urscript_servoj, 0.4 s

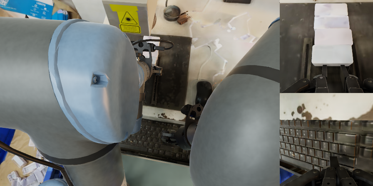R joints -33 -122 -158 37 105 60, 242 17 -36, 0 50 -87, 0 -87 -50, 0. L joints -88 -113 -144 21 89 1, 493 132 24, 57 1 -82, 1 -100 -1, 24. Camera 84 3 767, 37 17 -91, 19 -98 -10
servoj([-0.5689, -2.1320, -2.7642, 0.6374, 1.8401, 1.0479]) # right
rq_move(255) # right
servoj([-1.5316, -1.9683, -2.5103, 0.3749, 1.5551, 0.0138]) # left
rq_move(186) # left

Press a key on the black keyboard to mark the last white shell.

servoj([-0.5816, -1.9454, -2.7835, 0.4666, 1.8454, 1.0361]) # right
rq_move(137) # right
servoj([-1.5269, -1.8579, -2.5794, 0.3329, 1.5526, 0.0179]) # left
rq_move(68) # left
